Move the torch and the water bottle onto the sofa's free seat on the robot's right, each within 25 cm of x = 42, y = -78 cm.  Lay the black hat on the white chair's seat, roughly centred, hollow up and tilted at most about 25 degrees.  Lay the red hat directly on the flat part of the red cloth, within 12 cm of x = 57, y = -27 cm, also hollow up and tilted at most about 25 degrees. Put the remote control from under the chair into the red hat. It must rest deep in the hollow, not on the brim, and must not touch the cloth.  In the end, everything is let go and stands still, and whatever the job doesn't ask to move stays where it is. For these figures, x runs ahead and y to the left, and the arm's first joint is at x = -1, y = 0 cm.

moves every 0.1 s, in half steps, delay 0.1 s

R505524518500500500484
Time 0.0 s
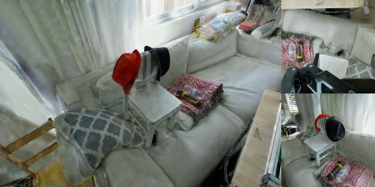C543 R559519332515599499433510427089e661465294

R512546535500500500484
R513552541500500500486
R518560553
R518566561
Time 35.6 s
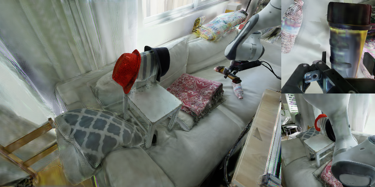C543 R657670465502599511403504476067e645516392

R538566561514528503490
R534576562516530505490
R532586562518532505490
R524576558516526505490
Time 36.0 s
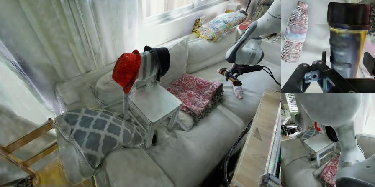C543 R664679468502599512401504488067e648525394

R524580556516526505490
R522584557516526505490
R524592556518528505490
R518578555518524505490
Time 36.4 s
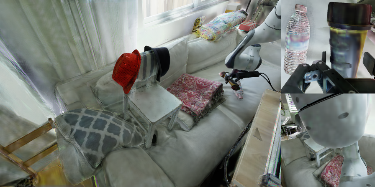C543 R669690469502599514400502498067e651536395

R518584551518522503490
R515590547516522503490
R515596547516522503490
R511580543516518503490e511612481
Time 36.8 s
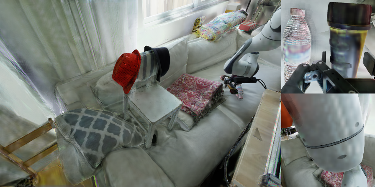C543 R671702471501599516400500507067e653549395

R509576541516514503490e508608477
R507566540516512501490
R507560540514510501490
R503552538514510501490
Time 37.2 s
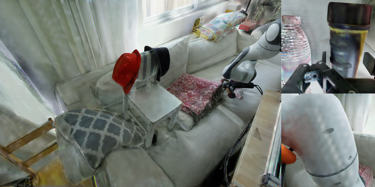C543 R673713471501598518401499512067e654560393

R500546534512508499490
R500538532512506499490
R500532530510506499490
R500528528510504499490
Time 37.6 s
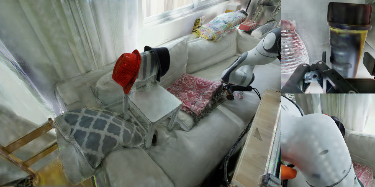C543 R673719471501598520401498514067e654568391

R502526526508504499490
R502526524508504499490
R502524524508504499490
R502518522506504500490
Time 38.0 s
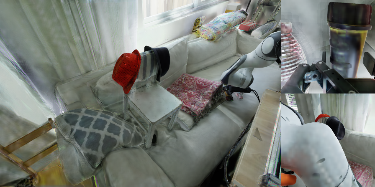C543 R673722472501598521401498515067e654572390

R502512522506504500490
R502508522506504500490
R501508520506502500490
R501508520
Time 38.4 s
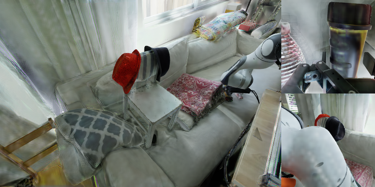C543 R673723472502598521401498516067e654574389

R501506518
R501504516
R501502512
R501502510
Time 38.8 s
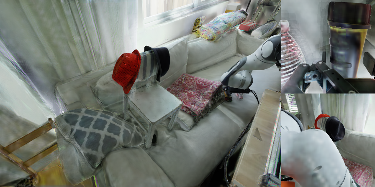C543 R673723473502597522401499516067e654575388

R499502510
R499502510504502502514
R499500510504502502510
R499500510504502502510
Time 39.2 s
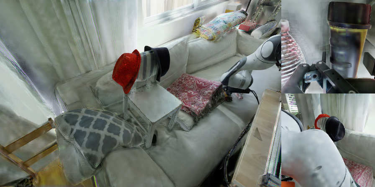C543 R673723474502597522401499516069e654575388

R499500508
R496476500500500500500
R494452494
R492420495494494498500
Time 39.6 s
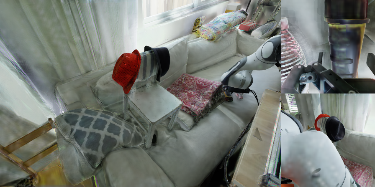C543 R673723475502597524401498517078e655575388

R488390495488490499500
R478360506476480498500
R469342510464472497500
R457338509457464491500
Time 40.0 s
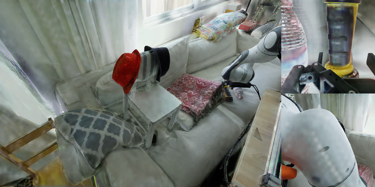C543 R672711480501598521401498512078e654565392

R452342505457460489500
R439356484463456485500
R430368469467454482500
R420378449473450480500
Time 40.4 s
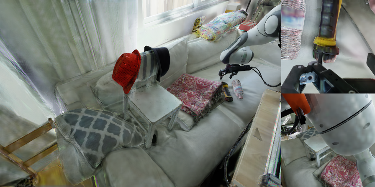C543 R664690486503600504400504493078e647548396

R415382438477448480500
R413382428479448479500
R412380420481448479500
R414378414483448479500
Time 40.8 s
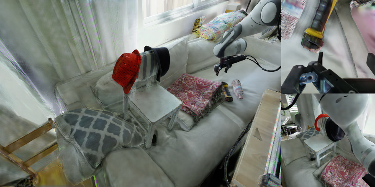C543 R651676484514599498406512467078e636535395

R413378408485448481500e422352449
R415380404487448481500e428356441
R417382400487448481500
R417384398489448481500
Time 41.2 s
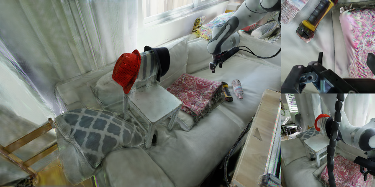C543 R636662478525597499420520443078e624520390

R415386398489448481500
R410390394491446483500
R410392392493446482500
R421404395495452484500
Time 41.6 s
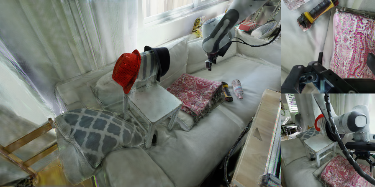C543 R620648470534594505440526424078e614507382

R431414401497458486500
R439424408497464488500
R467444426497476492500
R467450428499478492500
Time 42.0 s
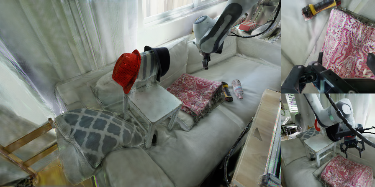C543 R607638461540591513461530413078e607497372

R463450426501476492500
R450444421503472492500
R459454431502480496500
R455454427502478496500
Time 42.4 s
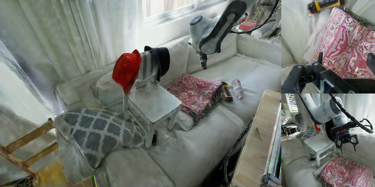C543 R599633456543588520475533409078e604493365

R455452425504476494500
R448450421506472494500
R463460428504480496500
R459460425504478496500
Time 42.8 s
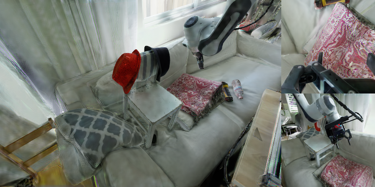C543 R590628451543585529489537408078e601489358

R459458425504476496500
R450456419506472494500
R444454412506470494500
R441456408506470494500
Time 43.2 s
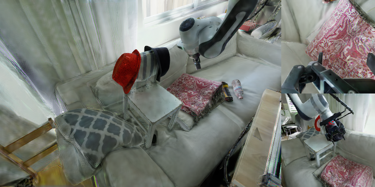C543 R581624445542582539503541409078e599486351

R446456410506470494500
R450458411507470491500
R452458411509470491500
R456460413509472491500
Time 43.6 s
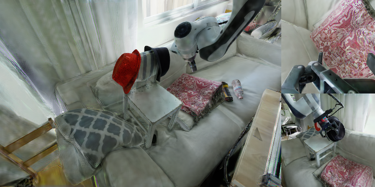C543 R568619436537578551521546414078e597482343

R456462413509472491500
R456464413509470491500
R460466417509472491500
R460468415509472491500
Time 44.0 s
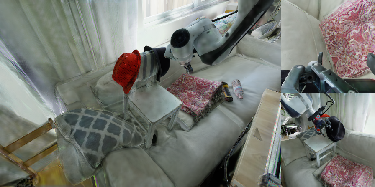C543 R556615428531572562537551422078e596480336

R458468415511470491500
R462470418511472491500
R460472417511470491500
R458474415511470491500e522476466
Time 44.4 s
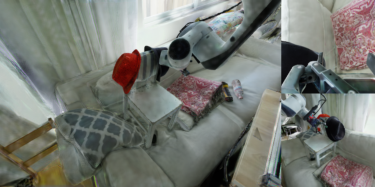C543 R545611420523566572552555434078e595479330

R464476420509472491500e522476470
R462476420512472493500
R460474421512470493500
R465476424512472493500
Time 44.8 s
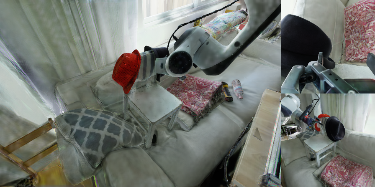C543 R534609411512559580563557448078e594479326

R463476422511470491500
R459476425513470491500
R461478429513472491500
R457478431513472491500
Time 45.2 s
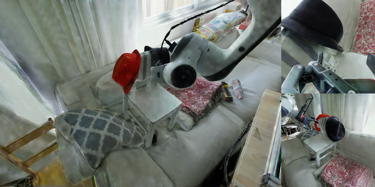C543 R524606403500552585573558464078e593479322

R451480433513470491500
R450482437513470491500
R446486440515470491500
R442490442515470489500
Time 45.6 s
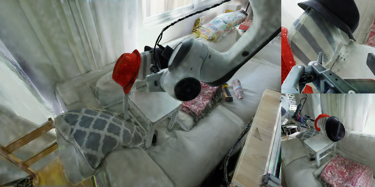C543 R513602394487546588579559481078e592479318

R442494444515470489500
R438496450515472489500
R441498460513474489500
R450500467513476489500e485514493
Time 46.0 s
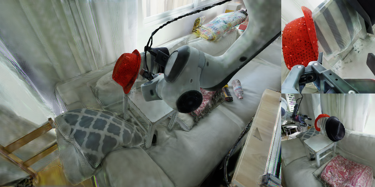C543 R501600388474539589582558498078e590481315

R460502473511480489500
R481504479507488489500
R487508491503492490500
R492510501503494490500
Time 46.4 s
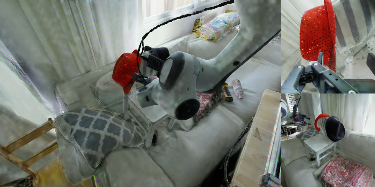C543 R493599384466534588582556510078e587484313

R494512506501494490500
R496514506501496490500
R498516504499496490500
R498516500499496490500
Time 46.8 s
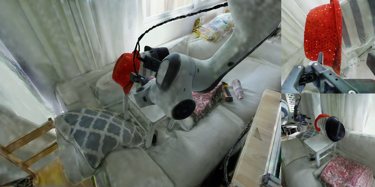C543 R490599386464532588582555513078e585486314

R498516500499494492500
R500516498497494492500
R506514498495496492500
R512514495495498492500
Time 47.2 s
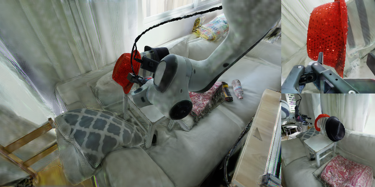C543 R487600387463530588582554516078e584487314

R516514493493498492500
R515514491493498492500
R517514491493500492500
R517514491493500492500
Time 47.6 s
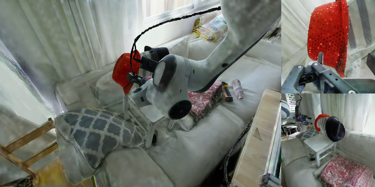C543 R486600387462530588582554517078e583488314

R518512493495500492500
R518508495496500494500
R516504495
R514500497
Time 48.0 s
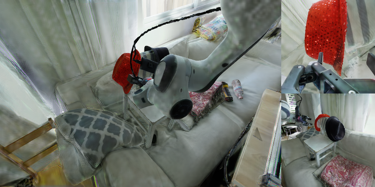C543 R487602387462533587583552517078e583488315

R510494497
R506492498
R504492498
R504496498
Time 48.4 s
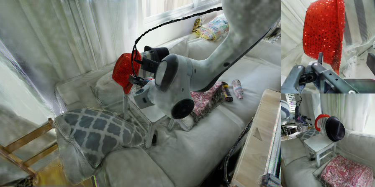C543 R488602386462533586584552516078e584487315

hold
hold
hold
hold
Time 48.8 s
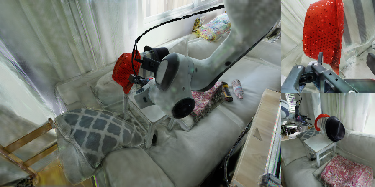C543 R489602386463534586584552516078e585487315

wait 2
R491506519500500500468
R484512533500500500468
R482512533500500500470
R475516540500498502481
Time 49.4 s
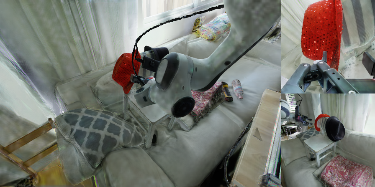C543 R489602388464534587584552515060e584487315

R471518538500498502490
R468518536
R468516530
R470516526502494502500
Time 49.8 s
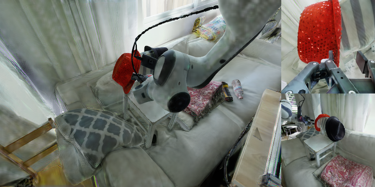C543 R489603392465535587584553512045e583488317

R470514524502494502500
R470514524502494502500
R470514526502494502500
R470514528502492502500
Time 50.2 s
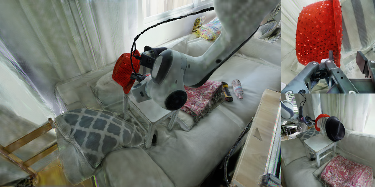C543 R487604395465536587584553512045e582489318

R471512522504492500500
R473510518504492502500
R475510512504494502500
R476508508502494502500
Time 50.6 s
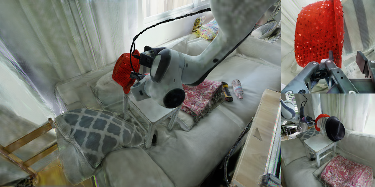C543 R487605397465536587584553512045e581491319

R478508508502494502500
R478508508502494502500
R482508507
R488506507
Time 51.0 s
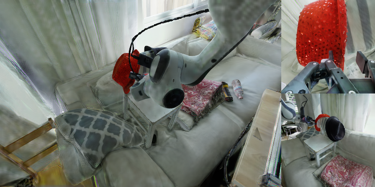C543 R485605397464535586584552514045e581491319

R492504503
hold
hold
hold
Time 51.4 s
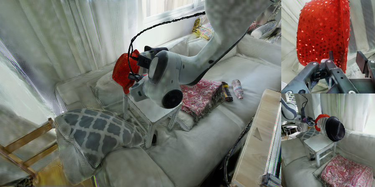C543 R483606398462535586583553515045e579493320

R502498498
R504498498
R504498498
R504498498
R504498498
R504498498
R504498498
R504498498
R504498498
R504498498
R504498498
R504498498
R502498498
R502496498
R502496500500500500460
R502496500500500500460
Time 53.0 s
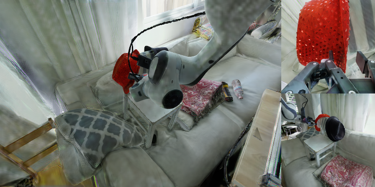C543 R484606398462535586583553515044e579493320

R500498500500500500460
R500500500502500500466
R500500500502500500476
R500500500502500500486
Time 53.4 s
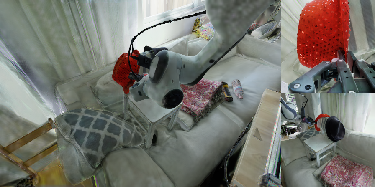C543 R484605398462535586583553515011e580493320

R502500502500500500493
R502502502500502500493
R504502502500502500493
R504502502
R504502502
R504502502
R504502502
R504502502
R504502502
R502502502
R504502502
R504502502
R504502502
R502502502
R504502502
R486484499
R470464496
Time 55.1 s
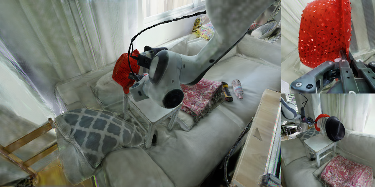C543 R483605398462534586583554515007e580492319

R453444491
R439426486
R439414456506488494494
R443410428509478491494
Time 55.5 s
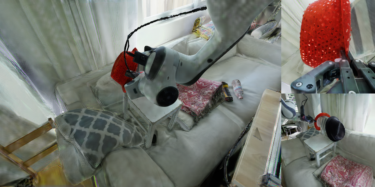C543 R480600396464535587583554513006e581491318

R463426406513470489494
R487442397515464489494
R503456402515464489494
R515460405517462487494
